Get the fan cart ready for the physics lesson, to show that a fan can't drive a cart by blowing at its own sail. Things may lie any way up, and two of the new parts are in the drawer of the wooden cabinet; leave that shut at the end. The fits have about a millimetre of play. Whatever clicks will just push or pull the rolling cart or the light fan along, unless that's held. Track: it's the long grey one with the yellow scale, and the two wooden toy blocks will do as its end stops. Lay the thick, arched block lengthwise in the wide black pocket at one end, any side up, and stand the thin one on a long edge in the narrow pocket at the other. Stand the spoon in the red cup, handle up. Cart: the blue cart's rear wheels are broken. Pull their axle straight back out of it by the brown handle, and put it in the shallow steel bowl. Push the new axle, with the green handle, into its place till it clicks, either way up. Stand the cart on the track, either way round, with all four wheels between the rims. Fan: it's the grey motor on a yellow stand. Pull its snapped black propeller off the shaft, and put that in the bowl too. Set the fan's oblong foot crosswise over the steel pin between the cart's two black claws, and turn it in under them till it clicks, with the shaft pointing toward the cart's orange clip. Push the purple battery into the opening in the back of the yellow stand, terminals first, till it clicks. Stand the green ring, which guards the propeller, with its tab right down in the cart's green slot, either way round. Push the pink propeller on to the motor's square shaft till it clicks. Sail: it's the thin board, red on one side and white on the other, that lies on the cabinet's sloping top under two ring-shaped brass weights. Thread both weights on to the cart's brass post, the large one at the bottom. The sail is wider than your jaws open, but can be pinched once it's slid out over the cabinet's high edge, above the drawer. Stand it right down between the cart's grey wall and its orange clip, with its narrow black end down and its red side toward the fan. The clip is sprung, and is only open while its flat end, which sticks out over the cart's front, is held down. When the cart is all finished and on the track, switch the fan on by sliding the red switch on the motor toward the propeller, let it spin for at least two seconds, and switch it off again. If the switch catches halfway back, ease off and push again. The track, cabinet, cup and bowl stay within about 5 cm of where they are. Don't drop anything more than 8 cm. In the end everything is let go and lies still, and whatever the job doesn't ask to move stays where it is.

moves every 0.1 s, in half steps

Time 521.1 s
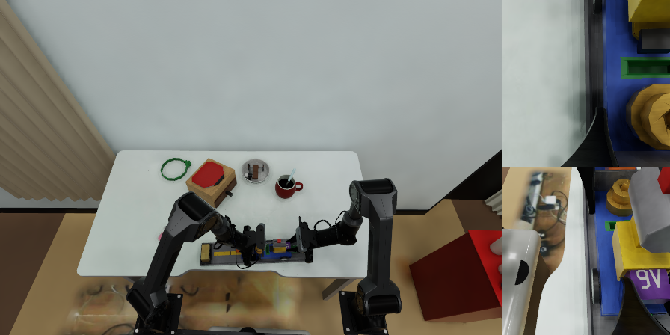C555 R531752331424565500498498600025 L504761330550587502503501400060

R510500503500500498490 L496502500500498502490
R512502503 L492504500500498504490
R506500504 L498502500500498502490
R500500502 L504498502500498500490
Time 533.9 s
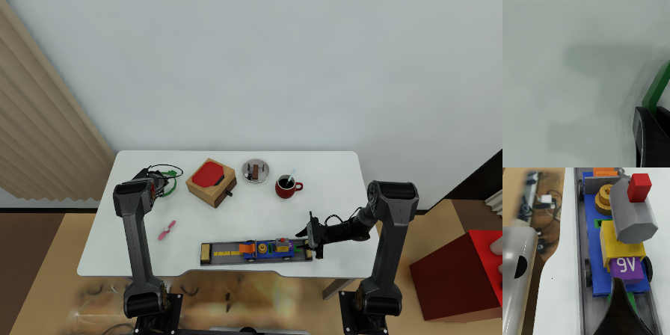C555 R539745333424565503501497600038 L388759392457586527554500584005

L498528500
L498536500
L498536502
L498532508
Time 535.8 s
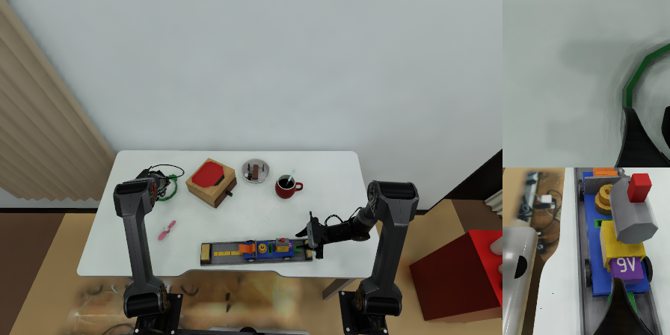C555 R539745333424565503501497600038 L391758391461588526549496587023

L497490510509454453500
L483496521513444443500
L478498527514440439500
L480504527514440437500
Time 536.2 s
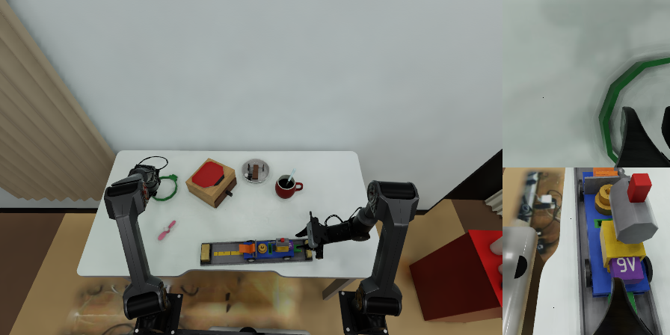C555 R539745333424565503501497600038 L389755394480595523516480597023

L483508525514438435500
L486508527514438435500
L484506529516438437500
L482506531516440437500
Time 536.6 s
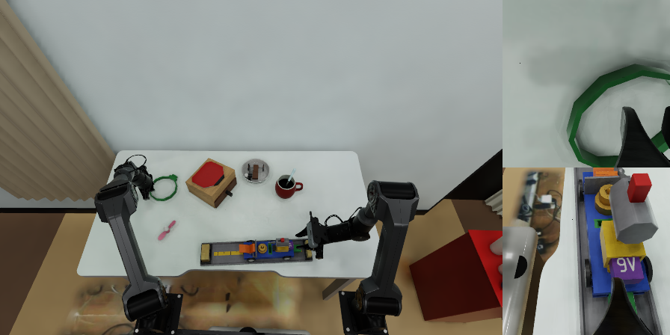C555 R539745333424565503501497600038 L387756398505596528473474593023

L480504531516440437500
L480502533516438437500
L480500531516438439500
L480500533516438439500
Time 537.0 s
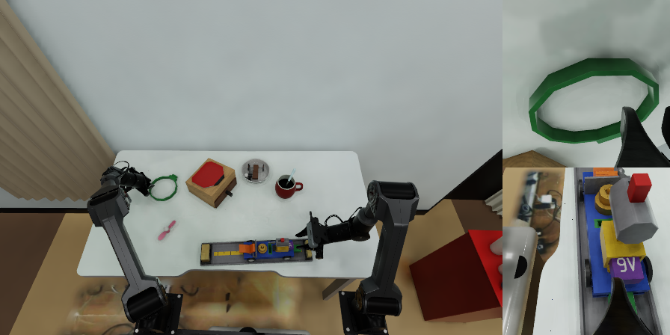C555 R539745333424565503501497600038 L385756403525588540436483575023

L480500529515446447500
L482500527513454453500
L485500519510466467500
L487500515507476478500
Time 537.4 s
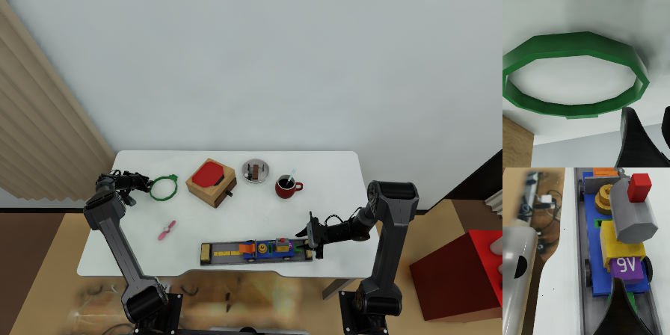C555 R539745333424565503501497600038 L383756406533579552418496558023

L489500509505486488500
L488502505504490492500
L488502503502494496500
L488504503502494496500
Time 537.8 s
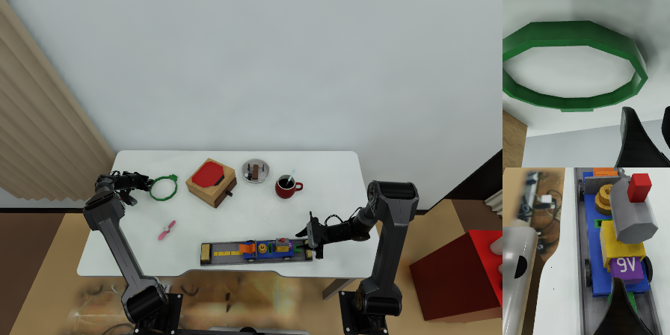C555 R539745333424565503501497600038 L383756407534577554416498555023

L490504503
L488504501
L490504501
L490504501
L490504501
L488504501
L490504501
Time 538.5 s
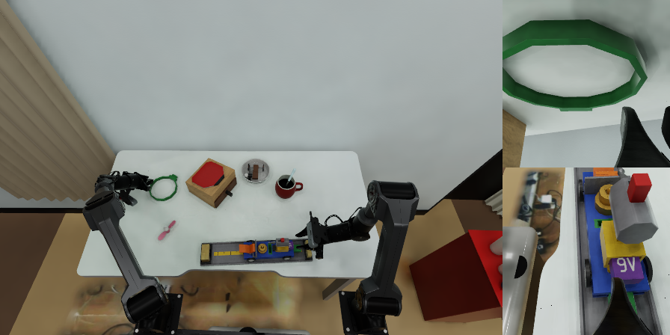C555 R539745333424565503501497600038 L383756407534577554416499554023

L490504501
L492504502
L492504502
L492504502
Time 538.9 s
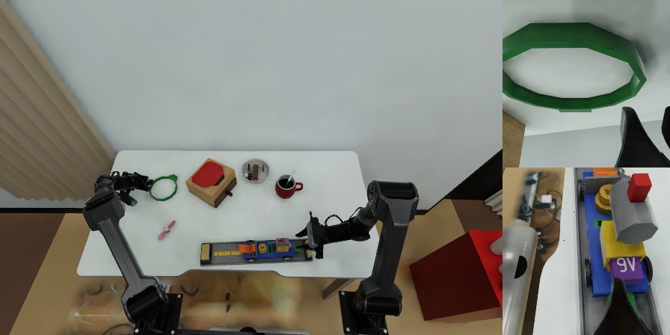C555 R539745333424565503501497600038 L383756407534577554416499554023

L492502502
L494502502
L492502502
L492502502
L494502502
L494502502
L492502502
L492502500
L494502502
L494502502
L496514504
L498526508
L501538512
L505544518
L505536522
